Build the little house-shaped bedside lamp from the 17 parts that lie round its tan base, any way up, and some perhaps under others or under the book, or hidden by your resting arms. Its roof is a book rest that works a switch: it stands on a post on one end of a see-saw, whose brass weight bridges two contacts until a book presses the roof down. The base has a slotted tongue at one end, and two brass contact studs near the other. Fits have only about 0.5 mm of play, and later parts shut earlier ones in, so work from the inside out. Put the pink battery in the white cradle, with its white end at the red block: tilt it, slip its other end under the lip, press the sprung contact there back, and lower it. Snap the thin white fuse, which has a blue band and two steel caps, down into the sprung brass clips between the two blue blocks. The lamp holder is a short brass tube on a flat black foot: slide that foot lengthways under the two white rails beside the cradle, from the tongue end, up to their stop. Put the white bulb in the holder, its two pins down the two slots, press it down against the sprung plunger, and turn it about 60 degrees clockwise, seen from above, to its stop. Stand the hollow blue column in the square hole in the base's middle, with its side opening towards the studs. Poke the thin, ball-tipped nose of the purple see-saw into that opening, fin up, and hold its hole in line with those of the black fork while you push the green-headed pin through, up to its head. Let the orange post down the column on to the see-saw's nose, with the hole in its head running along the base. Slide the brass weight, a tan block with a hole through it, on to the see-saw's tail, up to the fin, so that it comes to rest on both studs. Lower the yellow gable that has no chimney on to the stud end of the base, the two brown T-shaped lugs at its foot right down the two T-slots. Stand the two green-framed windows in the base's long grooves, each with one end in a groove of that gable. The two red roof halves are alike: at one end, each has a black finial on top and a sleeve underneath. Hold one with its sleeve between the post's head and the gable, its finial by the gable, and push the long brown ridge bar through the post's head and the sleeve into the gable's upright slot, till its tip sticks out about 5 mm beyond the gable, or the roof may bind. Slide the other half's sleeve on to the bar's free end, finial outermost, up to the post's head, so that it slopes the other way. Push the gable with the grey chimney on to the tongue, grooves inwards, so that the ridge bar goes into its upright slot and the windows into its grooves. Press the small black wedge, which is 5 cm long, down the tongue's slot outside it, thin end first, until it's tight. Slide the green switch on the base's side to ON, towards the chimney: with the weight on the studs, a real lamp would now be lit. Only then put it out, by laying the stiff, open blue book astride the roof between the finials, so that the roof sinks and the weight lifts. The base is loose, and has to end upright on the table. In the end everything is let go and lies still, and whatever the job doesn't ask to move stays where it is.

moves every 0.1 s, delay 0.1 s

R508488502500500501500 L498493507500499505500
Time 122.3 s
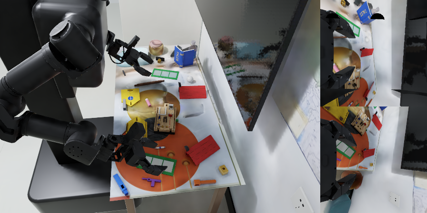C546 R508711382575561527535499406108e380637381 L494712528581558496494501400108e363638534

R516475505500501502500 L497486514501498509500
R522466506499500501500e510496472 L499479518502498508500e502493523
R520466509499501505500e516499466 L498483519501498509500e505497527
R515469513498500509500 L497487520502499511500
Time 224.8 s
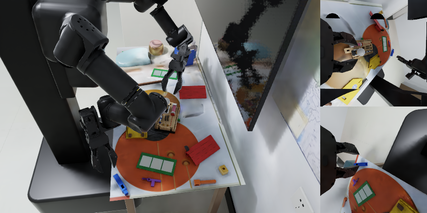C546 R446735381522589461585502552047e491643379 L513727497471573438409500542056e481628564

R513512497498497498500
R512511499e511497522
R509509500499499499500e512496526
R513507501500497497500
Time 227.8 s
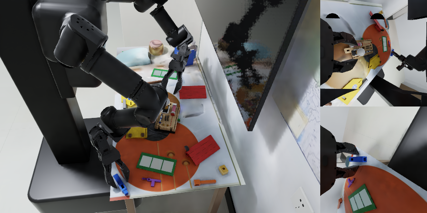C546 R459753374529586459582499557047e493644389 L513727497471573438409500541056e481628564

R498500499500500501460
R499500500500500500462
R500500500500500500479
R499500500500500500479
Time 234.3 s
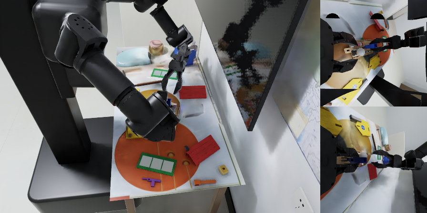C546 R512731474517552584598499481022e491633367 L513727497471573438409500541056e481628564

R498504503
R498503502
R499499502
R500497502
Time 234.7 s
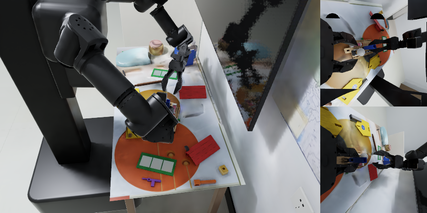C546 R511733475517551584598500480022e491635368 L513727497471573438409500541056e481628564

R500498501
R501498501
R501498501
R501498501
R500498501
R500498501
R500498501
R500498501
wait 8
R501502499501501500490
R502505498
R500508498
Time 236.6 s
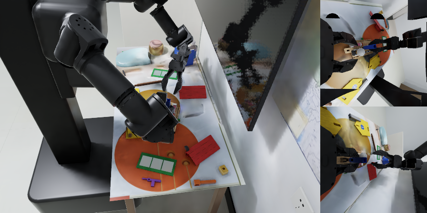C546 R512732475518550585598499480022e490635368 L513727497471573438409500541056e481628564

R499508499
R499505500
R498503500
R498502501
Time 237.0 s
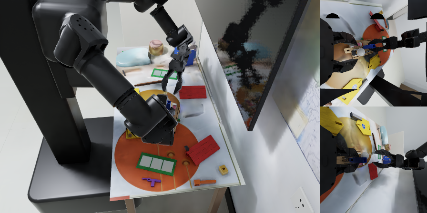C546 R512734474518550585598499480022e490637369 L513727497471573438409500541056e481628564

R498503501
R498504501
R498504501
R498504500
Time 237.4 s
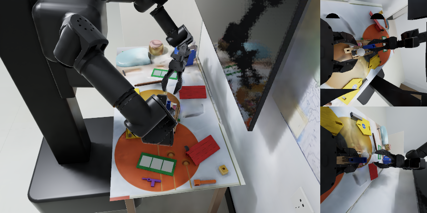C546 R512735474518550585598499480022e490637369 L513727497471573438409500541056e481628564

R498504500
R498504501
R498504501
R498504500
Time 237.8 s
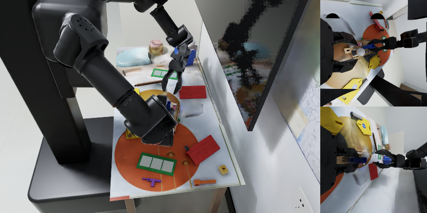C546 R512736475518549585598499480022e489638370 L513727497471573438409500541056e481628564

R498504499
R498504499
R498504499
R498503499
R498503499
R498504499
R498504499
R498503499
R498503499
R498504499
R498504499
R498503499
R498501499500501500490
R498498498
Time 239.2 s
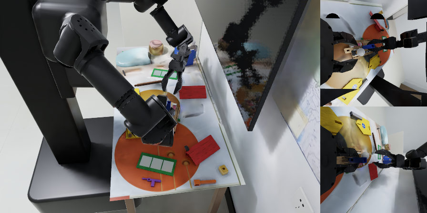C546 R513736475518549585598499480022e489638370 L513727497471573438409500541056e481628564

R497495498
R499492499
R500496500
R500501500
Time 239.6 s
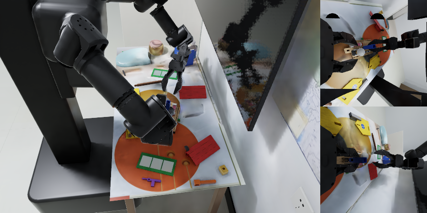C546 R512734475519549585598500479022e489637369 L513727497471573438409500541056e481628564

R500503500
R498503501
R498502501
hold
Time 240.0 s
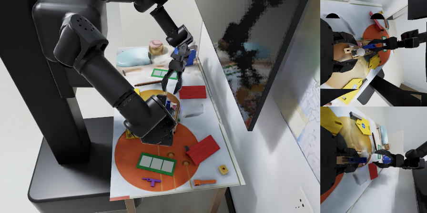C546 R512735474519549585598499479022e489638369 L513727497471573438409500541056e481628564

hold
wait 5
R499500500500499501490
R499501500
R502502500
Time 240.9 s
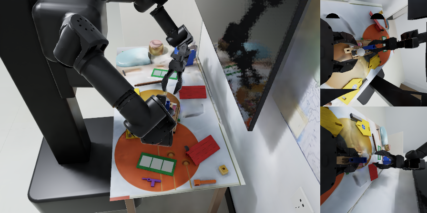C546 R511735474517549585598500480022e489638369 L513727497471573438409500541056e481628564

R502502500
R500503500
R500503500
R500503500
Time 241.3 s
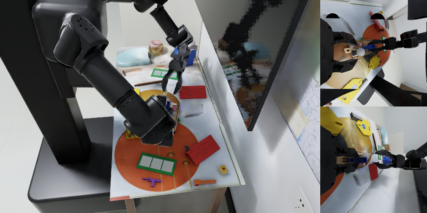C546 R512736475517549585598500480022e489638370 L513727497471573438409500541056e481628564

hold
hold
hold
hold
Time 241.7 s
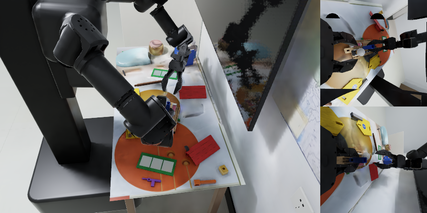C546 R512736475517549585598500480022e489639370 L513727497471573438409500541056e481628564

R500502500
R500504500
R500506500
R499506501
R499505501
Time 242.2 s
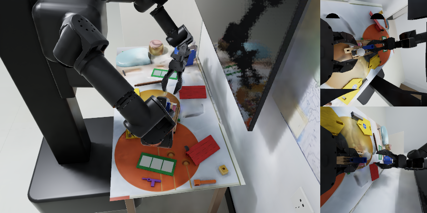C546 R512738475517549585598500480022e488640371 L513727497471573438409500541056e481628564

R499503500
R499504500
R499504500
R499504500
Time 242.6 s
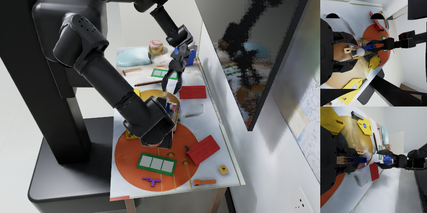C546 R512739475518549586598500480022e488641372 L513727497471573438409500541056e481628564

R499503500
R499503500
R499502499
R499502499
R499502499
R499502499
R499502499
R499502499
R499502499
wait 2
R499501500500500500515 L493498513502502497474
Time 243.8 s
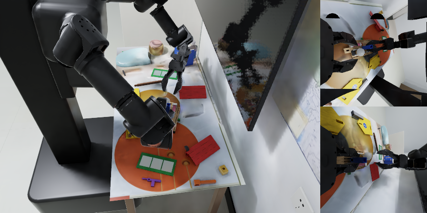C546 R512739475518549585598500480022e488641372 L513727497471573438409500541056e480627565

R499501500500500500515 L486496526503504494474
R500501500500500500513 L483494531503505494480
R501499500500500499506 L482495529503505494492
R501498500 L482497529503505494500
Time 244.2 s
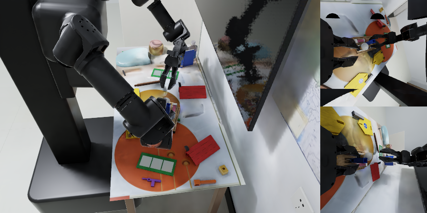C546 R511740475518549585598500480035e488642372 L508726507474578443412505547032e476622572

R500498500 L481499530504505494500
R501498500 L489499516502503497500
R501497497 L489499517502503497500
R501495495 L485500525503505495500
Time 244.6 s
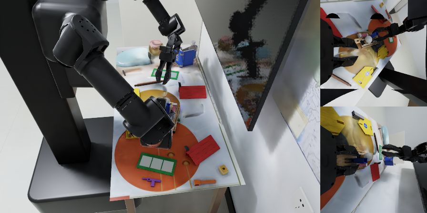C546 R511740475518549585598500480036e488642372 L502726518476582448415509552031e470617579

R501494494 L482500531503505494500
R502495497 L489499516501503496500
R501494493 L489499517502503496500
R500491489 L485500525503505495500
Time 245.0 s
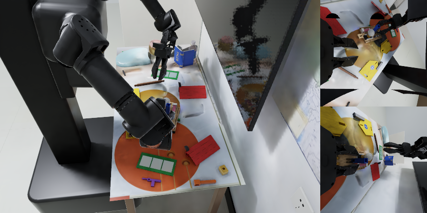C546 R511739473518549585598500480036e488640370 L496726528480586453419513558031e464614584

R500491486 L482501531503504494500
R501493493 L489500516502502496500
R500491489 L489500516502503497500
R498487484 L486500524503505495500
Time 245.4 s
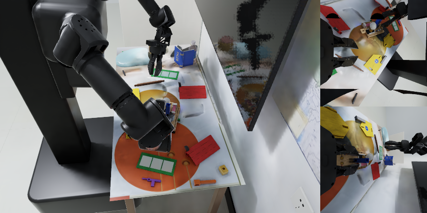C546 R510737468517550585598500480036e487638366 L490727537483589458423515562031e456611589

R498486478 L481501531503504494500
R500490488 L489500516501503496500
R499494483499500500505 L490500516502503497500
R496495474499499500505 L486501524503505495500
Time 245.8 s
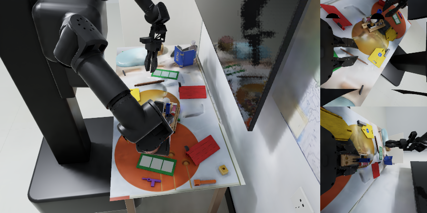C546 R508733462518550585598500480036e485634360 L485728547487592462428518567031e448609592

R496497465498500500500e484489476 L482502530503505494500
R499497479e487494484 L489500516501503496500
R499498480499501500500 L490500516502502496500
R496499475499499500500 L486501524503504494500
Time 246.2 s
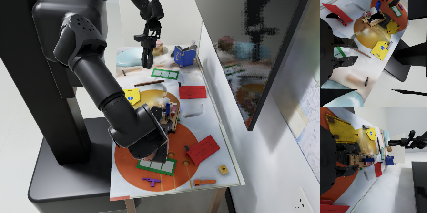C546 R507733451517552584598500480040e481630353 L479728557492594467434520572031e439608595

R495501466497500501500 L482501530503504494500
R498500479 L491500516501503496500
R498499480 L492500516502503496500
R496499474499499499500 L488501525503505494500
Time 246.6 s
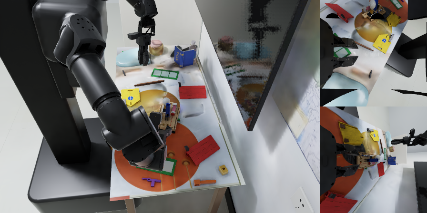C546 R505732441516554583598500481040e477627348 L473729568497596472441521578031e428608596

R495503464497500500500 L483502530503504494500
R497501479e488495490 L492500516502502496500
R498501479498500500500e488496491 L492500516502503496500
R496501473498500500500 L488501525503505494500
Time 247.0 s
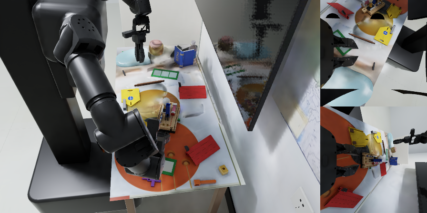C546 R502734430515557581598500482040e474625345 L468730578503597476447522582031e419607595

R496502465497500500500 L482502531503504494500
R497502479 L491500516502502496500
R497502479498500500500 L492500517502502496500
R495501474 L488501525503505494500
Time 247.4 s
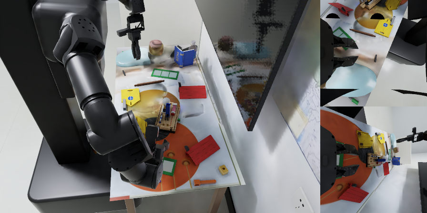C546 R501735420514559579598500482040e470623342 L462731587508597479452522585031e412607595

R494504465497500500500 L482503531504504494500
R496503478 L489501517502502497500
R497502480498500500500 L489501517502503497500
R495502474498499501500 L487502526503505495500
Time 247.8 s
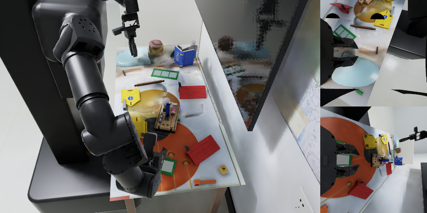C546 R499736410514562577598500482040e468621340 L457732596514598483458522588031e405607593

R493504465497499501500e488499494 L480504531504504494500
R497502478e490500496 L488502519502502496500
R498502479498501500500 L487502518502502497500
R496502474 L487503526503504495500
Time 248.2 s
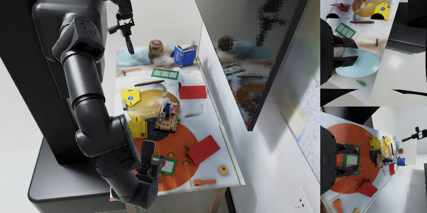C546 R497737400512564576599501484040e465621339 L452733606520597485465521591031e399606591

R495505465497500500500 L479504532504504495500
R495505479 L485503519503502497500
R497503481 L484504519502502497500
R496503473498499500500 L484504526503505495500
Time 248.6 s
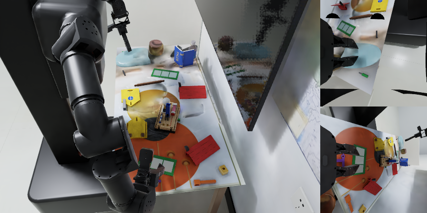C546 R496739390512566574599500484040e463622339 L447733616527596488472519594031e396604590

R493508466496499501500 L476506533504504495500
R496504481 L483504519502502498500
R495507482 L483504519503502498500
R495510477499499500500 L485504525503504495500
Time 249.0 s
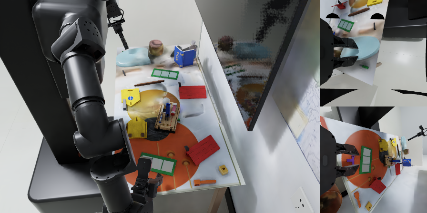C546 R494741379511568572599500484040e462626340 L442735626534594491479517596031e394605589

R493514472497499500500e491520507 L479506529504504496500
R495509483e492513504 L485505520503503498500
R498503493 L490505515502502498500
L493505515502502497500
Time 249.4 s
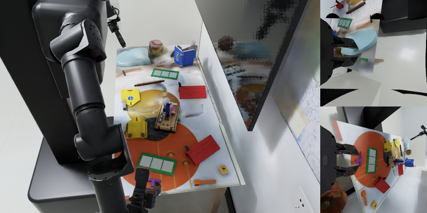C546 R492745371510570570599500485040e460632342 L436736634538592493484514598031e395607589

R502499501 L491506515502502498500
R502499502 L493505512501502498500
R502498502e501496498 L495503509501502498500
R501498502 L495503508
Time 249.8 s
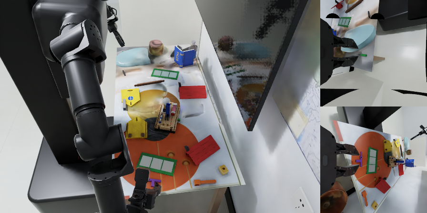C546 R492745371510570570599500485040e460632343 L433738640541591494487513598031e396611589

L496503507501501499500
L498502507
L497502506501501499500
L498502506
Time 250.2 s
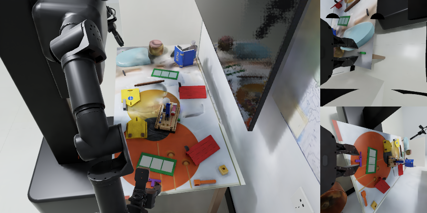C546 R492745371510570570599500485040e460632342 L431739642543590494489512599031e396614589

L498501504
L499501502
hold
hold
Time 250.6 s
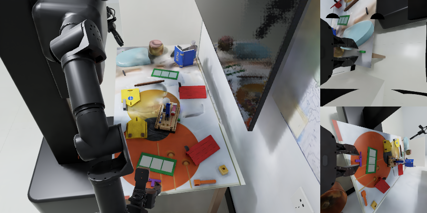C546 R492745371511570570599500485040e460632342 L430740643543590495489511599031e397615588

hold
hold
L498505498504503497500
L496510496507504495500
R502506506 L491514492507503495500
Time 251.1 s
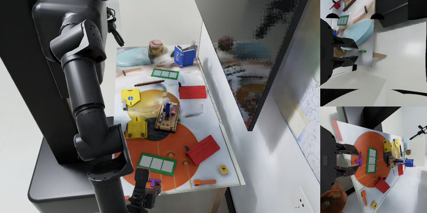C546 R492745371511570570599500485040e460632343 L431741643545589497492507599031e396616588

R504513511499500500500 L495513492507504495500
R503514513 L501514496504502497500
R503509510 L504514499e494522489
R502507506 L508511501e496521489
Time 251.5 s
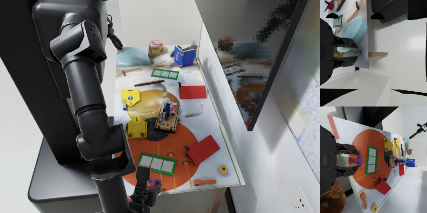C546 R493748375511571570599500485040e461634344 L429747641549587501498500600031e392622584

R502506504 L510507503500497498500
R501505504 L509506503
R502504503 L503507500
R501504502 L501506500e497511492
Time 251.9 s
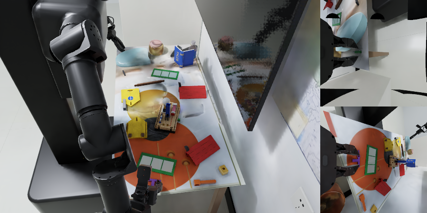C546 R493750376511571570599500485040e461636345 L432750641550586502496500600031e392628581

R501504502 L501504500e496511492
R501504503 L505502503
R502504504 L505502502
R501505504 L502505500
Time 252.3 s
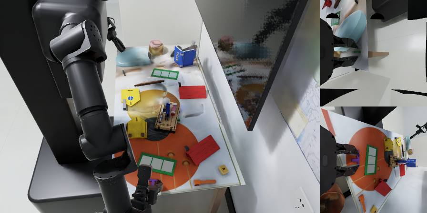C546 R494751377511571570599500485040e461637346 L433751642550587502496500600031e392632579

R501503502 L499504499
R501502501 L499502499e497504496
R501501500499500501460 L499501499500500500470e497503496
R501501500499500500460 L502499500500499499470
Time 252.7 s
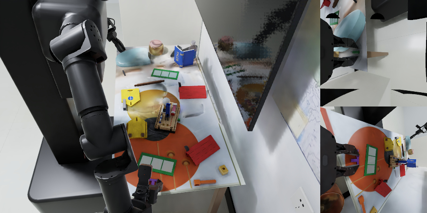C546 R494752378510571570599500485035e461638347 L433753641549587502497500600026e392633579

R502500499500500500470 L502499501500500499479
R500500499500500500489 L500500501500500500489
R500501501500500500488 L499500500500499500489
R500500501500500500488 L499500499500499500489
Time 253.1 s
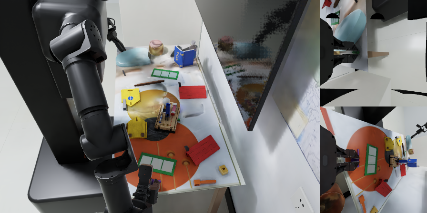C546 R494752378510571570599500485013e462637347 L433753641550586502496500600012e392634578

hold
hold
hold
hold
hold
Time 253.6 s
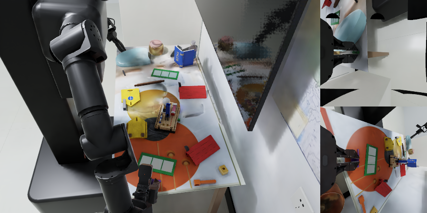C546 R494752378510571570599500485013e462637346 L433752641550586502496500600012e391633578

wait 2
R500496500 L500496500
R500492500 L500492500
R501485500 L500486500
R501481500 L501481501
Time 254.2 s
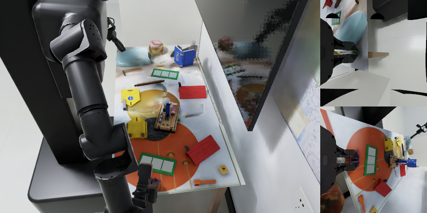C546 R494750378510571569599500485013e462634344 L433750641550586502495500600012e390631579

R503476500 L501477501
R503475501 L501475501
R500480506497502503490 L503472493
R495487510493504506490 L506469485499502500490
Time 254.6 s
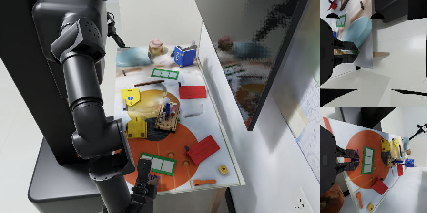C546 R493743378509573568599502485013e461622338 L433741641550586502495500600012e385622580

R495486516493505505490 L506469481498502500490
R496489517494505505490 L507475477498502501490e491466501
R496492516493505506490 L510481471498502501490e494469501
R495493516493505506490 L510484467497503501490
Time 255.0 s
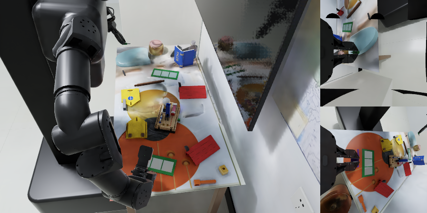C546 R489740382506581558597509477013e455609332 L436730633550587500496502600012e380609580

R498493512497503503490 L506490479
R498495510496503503490 L507492480498501500490
R494498509492505505490 L510491472498501500490
R494496516493505506490 L512489466497502500490
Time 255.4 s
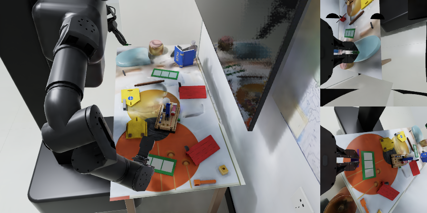C546 R486739385503587549595513471013e452605331 L440726623550587496498505600012e378602579

R498496512497502504490 L507493479e501487501
R498496511496503503490 L508494479498502500490e503487503
R494499510492505506490 L510494471498502500490
R492497516493504507490 L513492464497502500490
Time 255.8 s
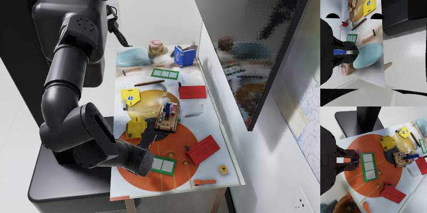C546 R484739388499592540591517463013e452604331 L443723612549587493500509600012e377597578

R498497513497502503490 L507495478
R497497512496502503490 L508496478498502500490
R493499510492504506490 L509496472497501500490
R493497518493504507490 L513494464496502500490e506489504
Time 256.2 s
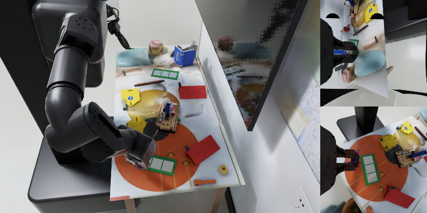C546 R481738391494595531588520456013e455605331 L447721602549586489501512599012e376594577

R497498513496502503490 L508496478e506491504
R497499511496502503490 L508498477498502500490
R492500510493504506490 L510498471498501500490
R494498516493504507490 L513496463497502500490
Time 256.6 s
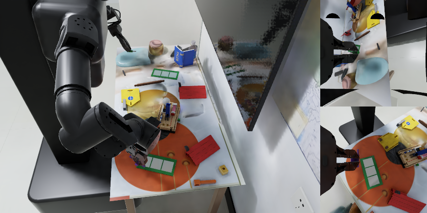C546 R477738395489597522584522449013e461608334 L451719591549586486503515599012e377591578

R498498512496502504490 L508497477498502500490
R498499510496502503490 L508498478497502500490e508496506
R493500510493504506490e516517512 L510499471497501501490e510496508
R493500515492504507490e520521516 L513498463497502500490
